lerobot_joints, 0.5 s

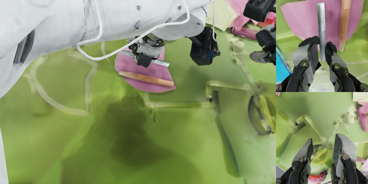R joints 41 -57 -60 -98 18 -11 36, 445 -190 126, 14 22 -97, 84 -55 -1, 36. L joints 8 -76 7 -73 27 -35 -66, 436 33 39, 4 -5 -100, -99 16 -4, 8. Camera 137 222 699, 30 -26 -92, 3 -96 28
{"right_j1.pos": 41.5, "right_j2.pos": -57.2, "right_j3.pos": -59.9, "right_j4.pos": -98.3, "right_j5.pos": 17.7, "right_j6.pos": -11.3, "right_j7.pos": 36.4, "right_grip.pos": 30, "left_j1.pos": 7.8, "left_j2.pos": -76.4, "left_j3.pos": 6.5, "left_j4.pos": -73.0, "left_j5.pos": 27.4, "left_j6.pos": -35.4, "left_j7.pos": -65.9, "left_grip.pos": 6}

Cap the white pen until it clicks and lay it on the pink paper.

{"right_j1.pos": 41.6, "right_j2.pos": -57.2, "right_j3.pos": -60.0, "right_j4.pos": -98.4, "right_j5.pos": 17.6, "right_j6.pos": -11.3, "right_j7.pos": 36.4, "right_grip.pos": 30, "left_j1.pos": 9.6, "left_j2.pos": -81.0, "left_j3.pos": 7.5, "left_j4.pos": -66.1, "left_j5.pos": 25.0, "left_j6.pos": -33.5, "left_j7.pos": -68.5, "left_grip.pos": 0}
